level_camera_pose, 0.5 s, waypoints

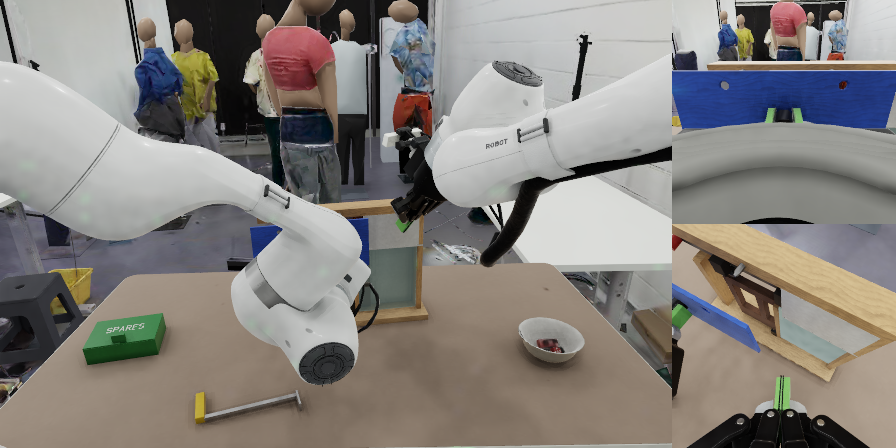R 112 310 765, -36 79 50, 82 0 58, 0. L -62 356 764, -11 2 99, 99 0 11, 21. Camera 581, -2 37 93, 100 4 0
R528577441464579550582500558000 L484589441489502599599500511021

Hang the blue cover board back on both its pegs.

L485588447490499600600500510000
